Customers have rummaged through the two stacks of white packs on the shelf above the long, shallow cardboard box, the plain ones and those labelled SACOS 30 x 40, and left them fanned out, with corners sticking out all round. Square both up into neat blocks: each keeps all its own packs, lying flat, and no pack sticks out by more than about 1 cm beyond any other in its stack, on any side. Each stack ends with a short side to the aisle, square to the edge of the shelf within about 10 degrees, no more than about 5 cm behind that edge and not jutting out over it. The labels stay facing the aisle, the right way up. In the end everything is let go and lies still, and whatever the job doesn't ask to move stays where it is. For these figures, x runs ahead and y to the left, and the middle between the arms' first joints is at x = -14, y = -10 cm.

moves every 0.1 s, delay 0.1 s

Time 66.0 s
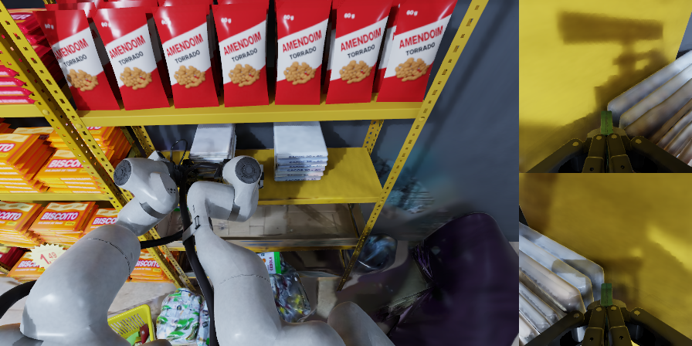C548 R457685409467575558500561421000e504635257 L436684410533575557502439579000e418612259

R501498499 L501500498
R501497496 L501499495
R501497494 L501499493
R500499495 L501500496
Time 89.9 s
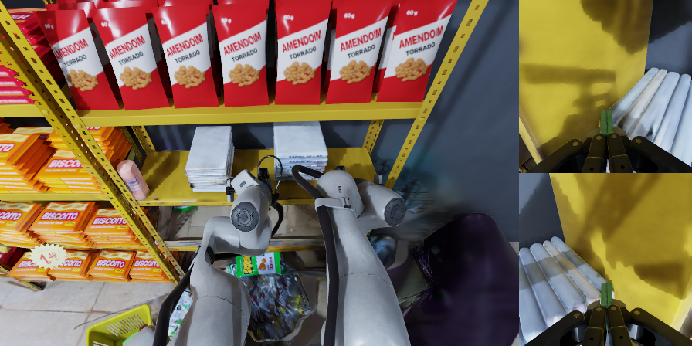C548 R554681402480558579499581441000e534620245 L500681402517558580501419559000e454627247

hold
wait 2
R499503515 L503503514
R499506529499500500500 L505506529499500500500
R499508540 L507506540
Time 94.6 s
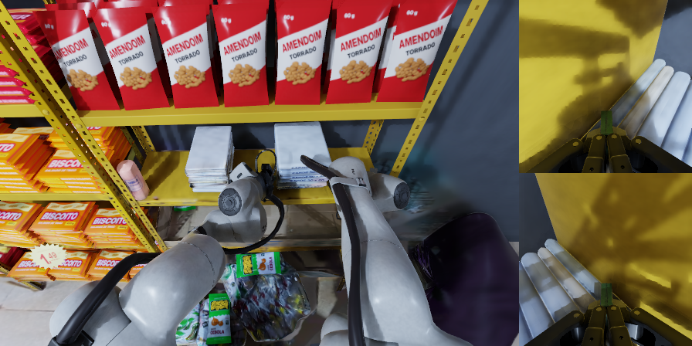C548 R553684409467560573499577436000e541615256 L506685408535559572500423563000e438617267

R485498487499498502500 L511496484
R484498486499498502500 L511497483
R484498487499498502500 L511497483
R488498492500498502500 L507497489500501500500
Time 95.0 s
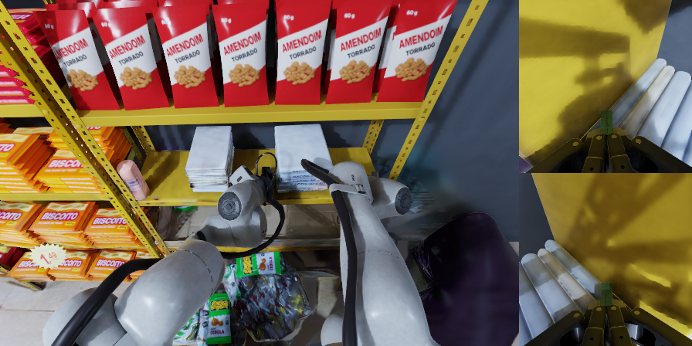C548 R553684405468560573499577436000e539616252 L506685404536560572500423564000e437617264

R492497496501498501500 L505497494501500501500
R495497499501499500500 L502497498
R498497500501500500500 L500497499501499501500
R501497500501501499500 L497498501501499501500
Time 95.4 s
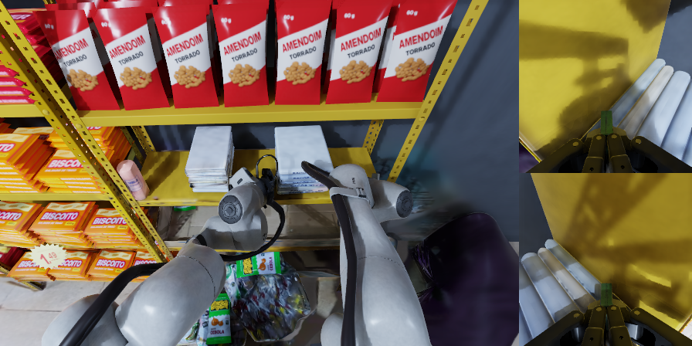C548 R553684404468560573499577437000e538617250 L506684403534559573501422563000e438617262

R504497500 L494499502501498501500
R505499499501502499500 L494500501
R503499499 L497500500
L500500499
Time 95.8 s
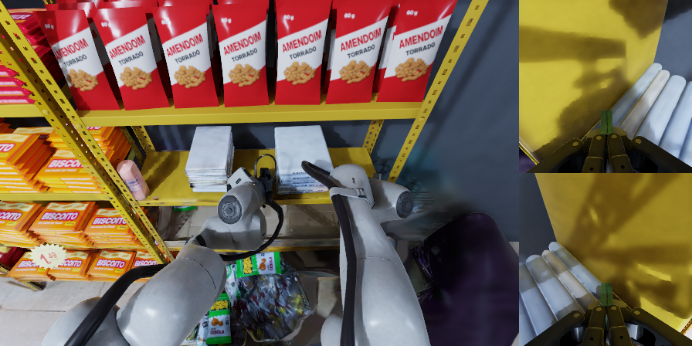C548 R554684404470559574499578437000e538617250 L504684404533559574501422562000e439617261

hold
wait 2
R501496499502504497500 L498496501502495504500
R503492499503509493500 L498492501504491507500
R501489498502508494500 L501489499504493506500
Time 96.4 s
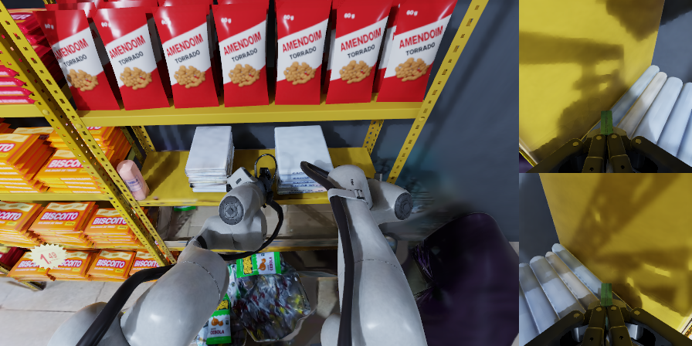C548 R555683404472559576499579439000e537617249 L503683404531559575501421562000e441618259

R498489499501503498500 L503489498501498501500
R500494500500497502500 L499492502499503497500
R497498501500494504500 L502497502499506496500
R493500501500495503500 L510501497500505497500
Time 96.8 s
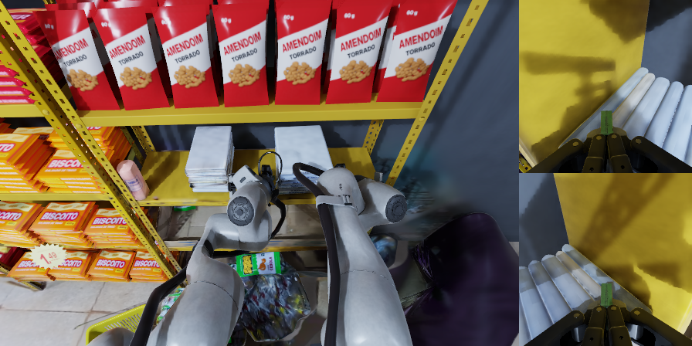C548 R554679403478558579499580441000e534619246 L504679404525557578500419559000e449623252

R493499502 L509501496
R491499501 L508498497
R489498501 L510496496
R489498503 L510496499
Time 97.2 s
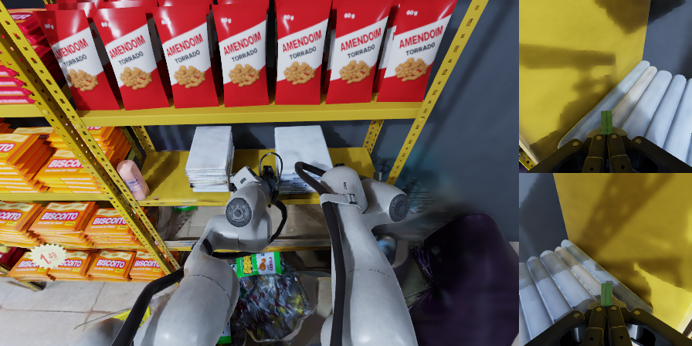C548 R553679403476557578499581441000e535619246 L505679403528557578501419559000e446621254

R490498506 L510496502
R490498508 L510496504
R490499510 L511496504
R490499510 L511496504
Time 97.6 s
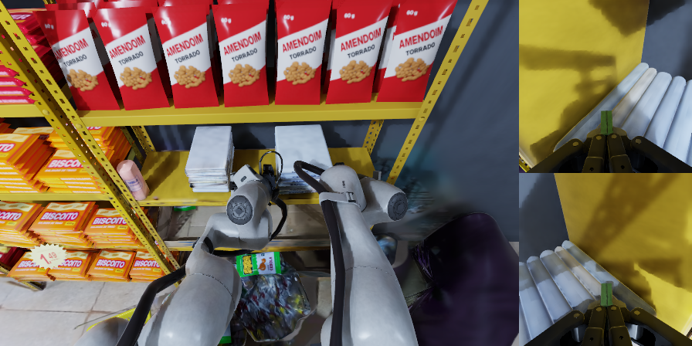C548 R553679404476557578499581441000e535619247 L505679405527557578501419559000e448622255

R490498509 L511496504
R490498507 L510496501
R490498504 L510496498
R494498502 L507496497
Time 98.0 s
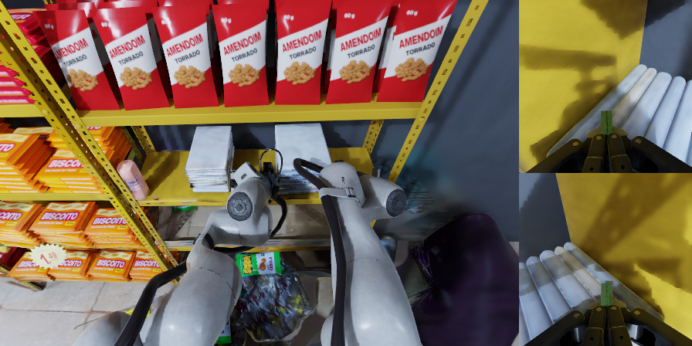C548 R553679407476557578499581441000e536618249 L505679407527557578501419559000e448622257

R497498502 L503496497
R500497502 L501495497
R502497502 L498496498
R505498501 L495499499
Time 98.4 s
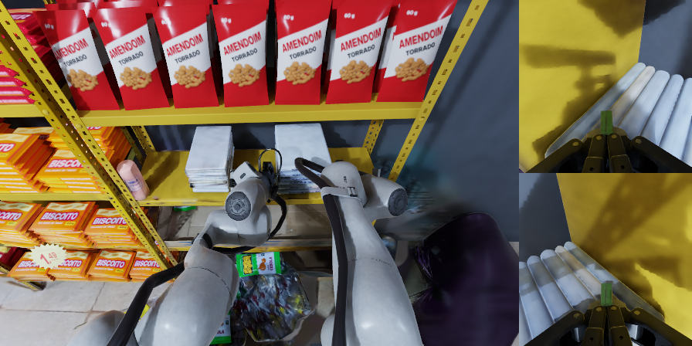C548 R553678407475557578499581441000e536617250 L505678407528557577501419559000e446621257

R508500501 L492500500
R506500501 L495500500
R502500501
hold
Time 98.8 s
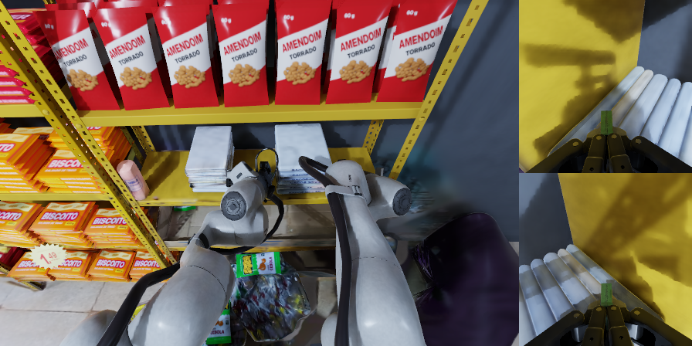C548 R555678407475557578499581441000e536617249 L503678407528557577501419559000e445620256

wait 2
R500477499502502498500 L501477500502497502500
R499453498504505496500 L500455500504495504500
R494461497503502499500 L505463498503498501500
R490492497500496503500 L507492497500504497500
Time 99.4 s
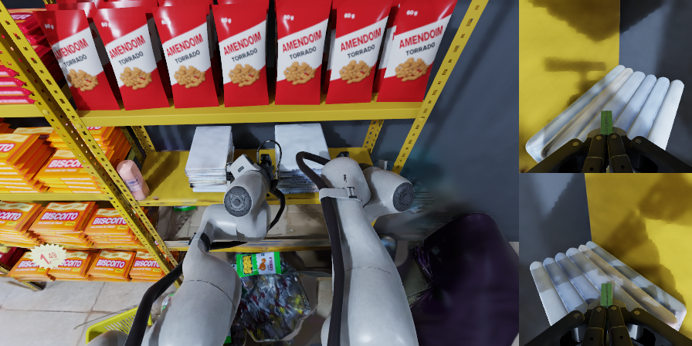C548 R555666407479554581499583444000e534619247 L504667407524554580501417556000e449623252

R495509501499495503500 L502507502499504496500
R494500503 L505500500
R490496500 L511496495
R491498499 L509498495
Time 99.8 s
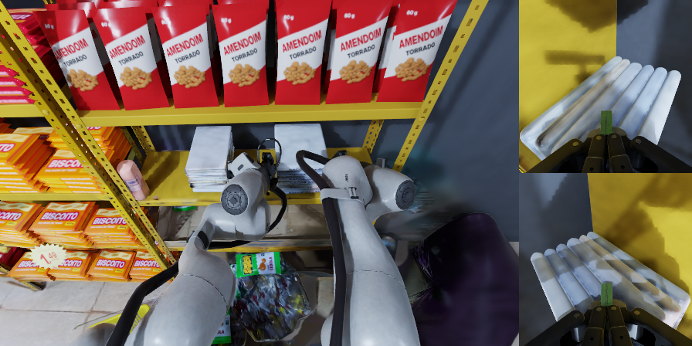C548 R553666406474554580500583444000e535619246 L505666407529553579500417556000e446621253

R491499501 L508498499
R491499504 L509498501
R491499503 L509498501
R491499503 L509498499
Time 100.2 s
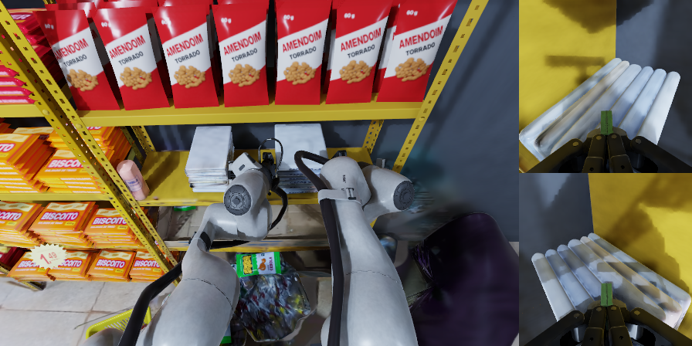C548 R553666407475554580500583444000e534619245 L505666407527554580500417556000e448622252

R495499501 L505498497
R498498501 L502497497
R501498501 L499497497
R503498501 L496498498
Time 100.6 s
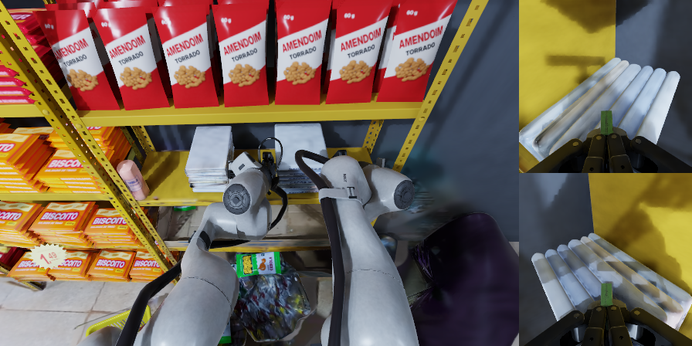C548 R553666407475554580499583444000e534619246 L505666407528554580500417556000e447622252

R506499500 L493499500
R508500500 L492499501
R506500500 L496499500
R503500500
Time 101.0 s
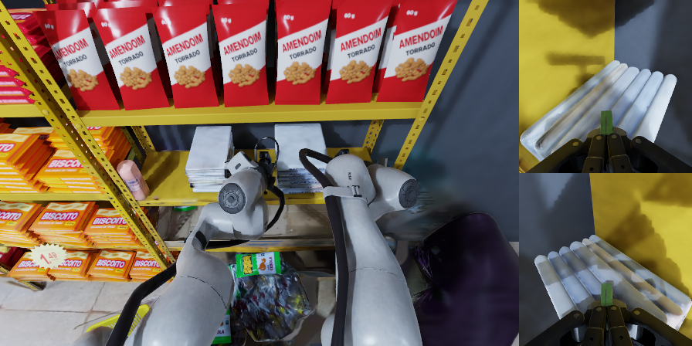C548 R555666407474554580499583444000e535619246 L503665407529554579500417556000e445621252

hold
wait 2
R501499493499501500500 L497500485500499501500
R501499485499502499500 L495500470500498502500
R500500480 L494500462500497503500
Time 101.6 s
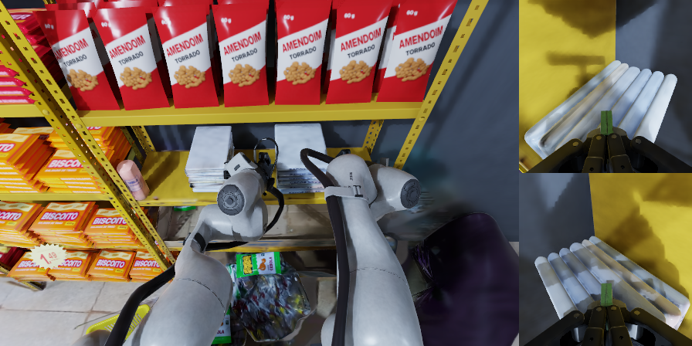C548 R555665406475554580499583444000e534620245 L502665404528554579501417556000e445621249

R499501479500502499500 L493500464500496503500
R501501481500503499500 L490501467499496502500
R501500482500503498500 L490501468498496502500
R500500481 L489502466497497502514
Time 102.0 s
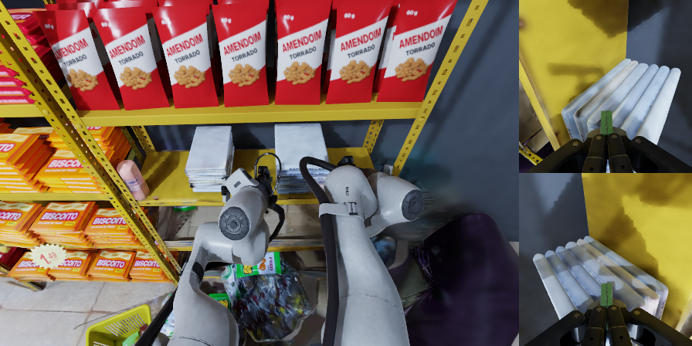C548 R556665398479555581499583444000e530624238 L500665389522555580501417556000e448628231

R500502481500502499500 L486502468497496502509
R501501482 L486501468497497502506
R499501481499502499514 L479502473498497502513
R500500481499502499500 L471502479498497502514
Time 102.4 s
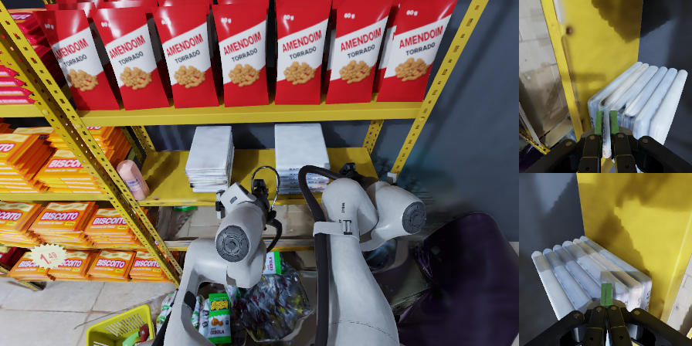C548 R557665391481555581499583444001e526630230 L496666376518559579501420559010e446636217

R501501481 L468502483498497502516
R500501481499502499500 L470501483498498502523
R500502481 L469500483498498502515
R500501482499502499500 L469501486498498502513
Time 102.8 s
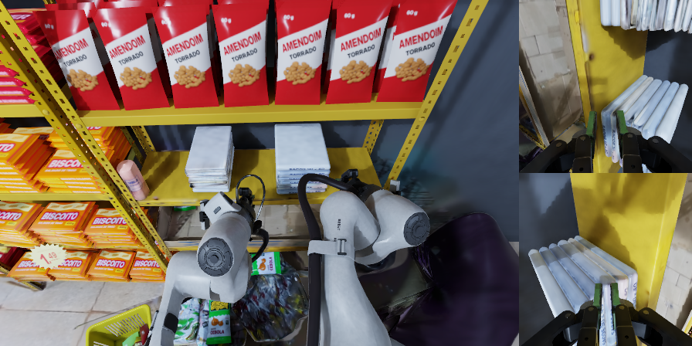C548 R557666385484556581499582443014e523636224 L486666369514561578501421561026e443640208

R500502481499502499505 L468501491498499502517
R500501481498502498505 L466501495498499502512
R500501481 L465501498499499501511
R500501482499502499523 L467500496499499501514
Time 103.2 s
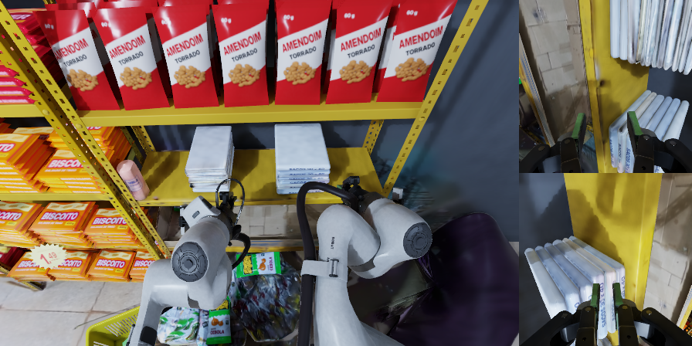C548 R557666377487558580500581442019e519646218 L470667365511563577501423564052e438644203

R499502482499503499523 L466501496499499501513
R498501482499503499520 L465501497498499501513
R498502481499503498534 L466500497499499501519
R499503482499502498525 L467500496499499501513
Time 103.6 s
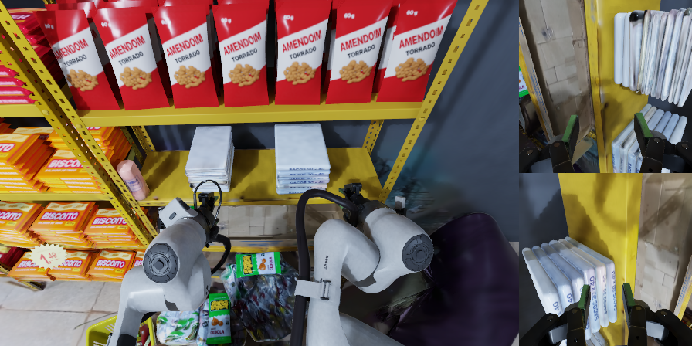C548 R557666370491559580499580441042e516656213 L456667364509565576501424565067e435645200

R499502483499502499524 L469500496499499501510
R499501489499502500515 L481501497
R500500491499501499529 L486500498499500501513e503505497
R500500492499501499524 L485500498499499501513e505506497
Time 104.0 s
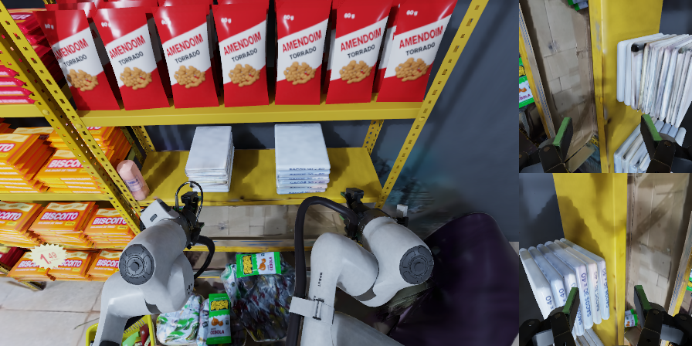C548 R556667364494560580499580440068e514665209 L446668363508565575501425566080e433646198

R500500491500501500521 L482499498500499501510
R500501492500501500511 L487500498
R500501494 L490500498
R499500495499501499500 L491499498
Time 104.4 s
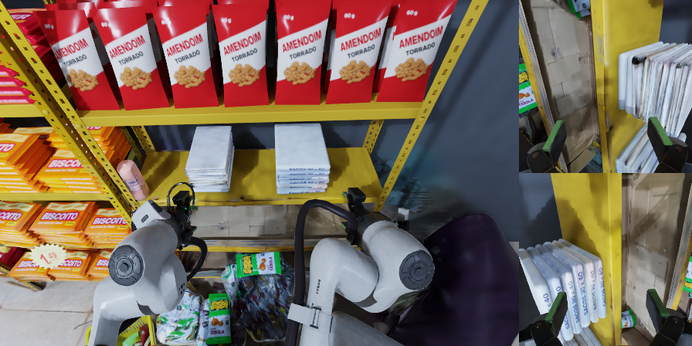C548 R556667361495561579499579439090e513669208 L440668362507566575501425566091e434648198

R500501495 L492499499499499500500
R500501495 L493500499
R500500496 L492500499
R500500496e505504494 L493499499
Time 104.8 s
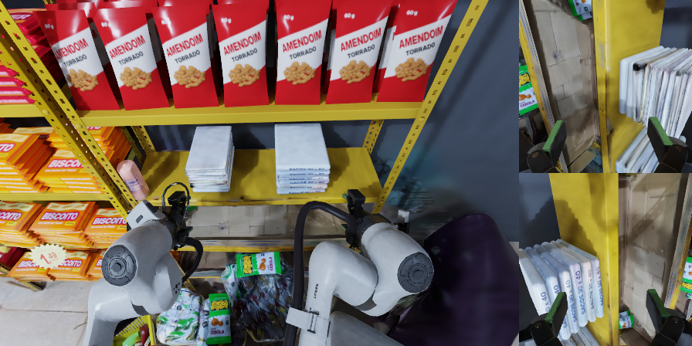C548 R556667360496561579500579438090e513671207 L437668362507566575501425566091e433648197

R500500498e506502495 L496500499e506504499
L498499499e506504499
hold
hold
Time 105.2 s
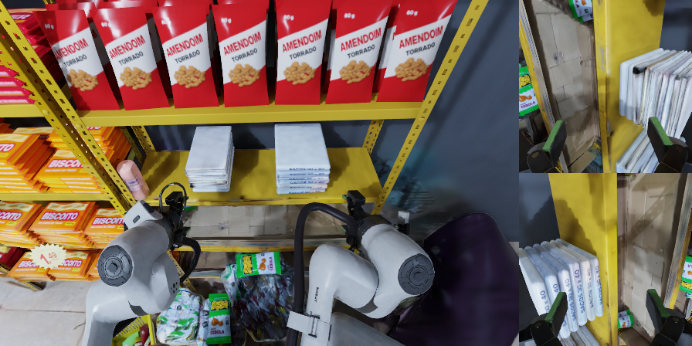C548 R556667359496562579500579438090e514672206 L436668362507566575501425566091e434648197

hold
hold
hold
hold
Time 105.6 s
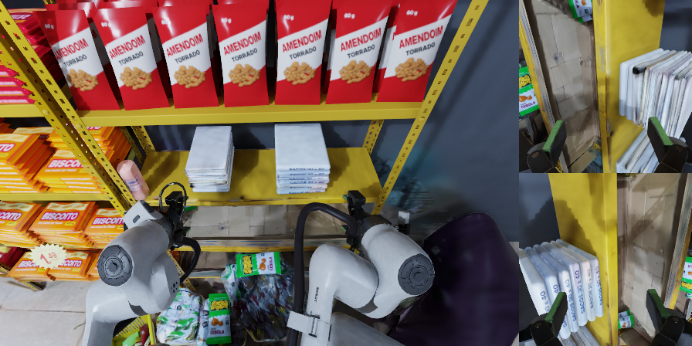C548 R556667359496561579500579439090e514672206 L436668362507566575501425566091e435648197

hold
hold
hold
hold
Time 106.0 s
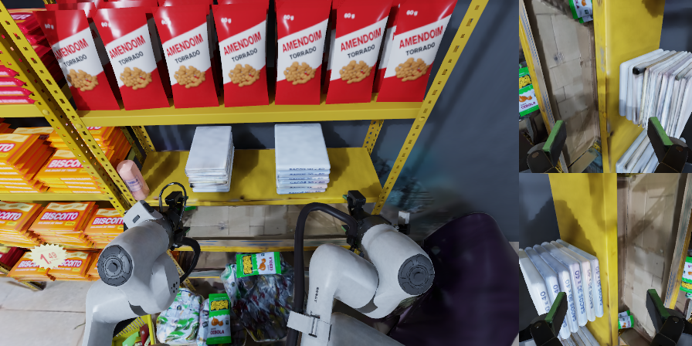C548 R556667359496561579499579439090e514672206 L436667362507566575501425566091e435649197

hold
hold
hold
hold
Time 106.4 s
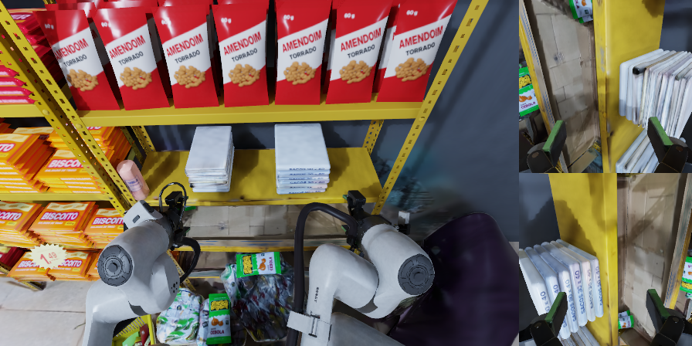C548 R556667359496561579499579439090e514672206 L436667361507566575501425566091e435649197

done
